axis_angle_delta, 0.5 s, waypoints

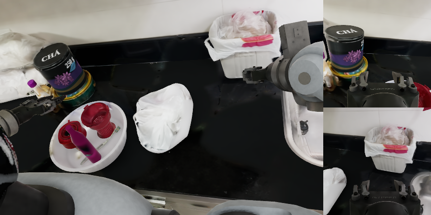R 486 -279 195, 73 24 -64, 23 -97 -10, 62. L 477 360 178, 88 -20 -44, -17 -98 10, 61. Camera -47 -222 700, 62 28 -73, 13 -96 -26

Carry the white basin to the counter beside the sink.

right position: -2.6 7.6 0.0; rotation: 0.24 0.77 -0.59 3.5; gripper: 4.5
left position: -2.5 0.8 -0.6; rotation: -0.13 0.90 0.41 5.4; gripper: 4.4
